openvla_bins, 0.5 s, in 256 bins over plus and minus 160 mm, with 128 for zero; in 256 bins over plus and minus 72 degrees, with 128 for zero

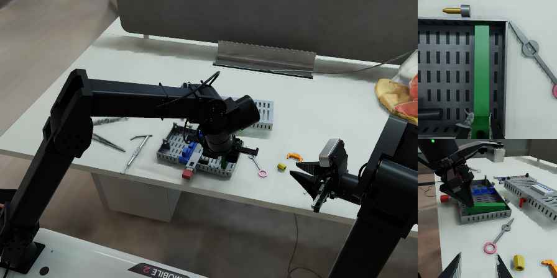R 205 72 783, -80 -28 53, 58 -57 58, 28. L 40 48 867, 14 42 90, 94 21 -25, 14. Camera 690, 0 -71 -70

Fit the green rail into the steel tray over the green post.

128 128 128 128 128 128 85 128 130 131 132 129 127 0
